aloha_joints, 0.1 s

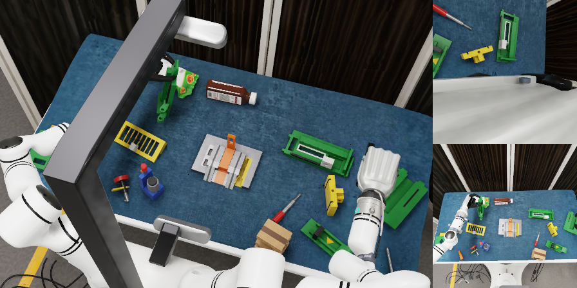R joints 7 -48 30 -117 -63 60 -22, 425 -387 282, 45 30 -84, 88 0 47, 38, tips -14 74 141, -26 128 140, -27 81 80, -45 84 77, -63 89 72. L joints -36 -97 -60 -71 32 22 22, 596 181 215, 31 -93 -19, 95 32 -1, 36, tips 11 75 141, 25 127 140, 30 85 81, 49 88 78, 67 93 74. Camera -295 -242 1502, 47 16 -87, 31 -95 0
[-0.631, -1.701, -1.047, -1.232, 0.551, 0.380, 0.382, 0.34, 0.011, 0.075, 0.141, 0.025, 0.127, 0.140, 0.030, 0.085, 0.081, 0.049, 0.088, 0.078, 0.067, 0.093, 0.074, 0.123, -0.844, 0.529, -2.040, -1.105, 1.043, -0.390, 0.37, -0.014, 0.074, 0.141, -0.026, 0.128, 0.140, -0.027, 0.081, 0.080, -0.045, 0.084, 0.077, -0.063, 0.089, 0.072]

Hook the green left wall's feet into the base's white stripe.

[-0.583, -1.719, -1.071, -1.310, 0.584, 0.395, 0.368, 0.13, 0.011, 0.074, 0.141, 0.025, 0.127, 0.140, 0.030, 0.085, 0.081, 0.049, 0.088, 0.078, 0.067, 0.093, 0.074, 0.123, -0.844, 0.529, -2.040, -1.105, 1.043, -0.390, 0.44, -0.014, 0.074, 0.140, -0.026, 0.128, 0.140, -0.027, 0.081, 0.080, -0.045, 0.084, 0.077, -0.063, 0.089, 0.072]
